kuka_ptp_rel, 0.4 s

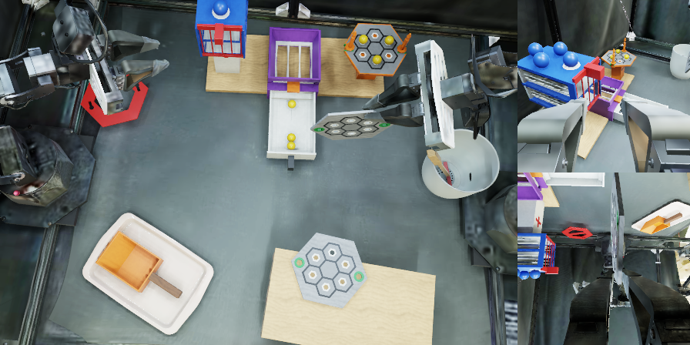R joints -29 -29 32 32 48 132, 83 -122 276, -5 73 -68, -99 -10 -3, 4. L joints 30 -55 61 9 8 -9, 151 214 270, 49 -83 -27, -86 -51 0, 29. Camera -225 24 916, 29 2 -96, 10 -99 1

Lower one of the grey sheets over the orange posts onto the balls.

R: PTP_REL {A1 2.55, A2 -5.42, A3 7.01, A4 -11.10, A5 -13.84, A6 -0.60}
R: GRIP(0.0)
L: GRIP(29.9)
